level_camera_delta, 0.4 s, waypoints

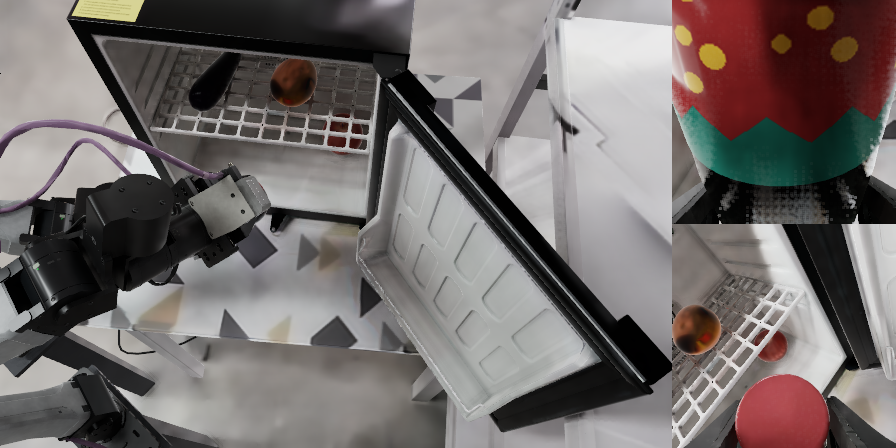R -109 574 321, 61 41 67, 52 42 -74, 35. L -158 708 362, 89 30 35, 22 38 -90, 61. Camera 960, 0 90 44, 100 0 0

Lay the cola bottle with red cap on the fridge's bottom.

R504521494527494541465 L474481515527499537459
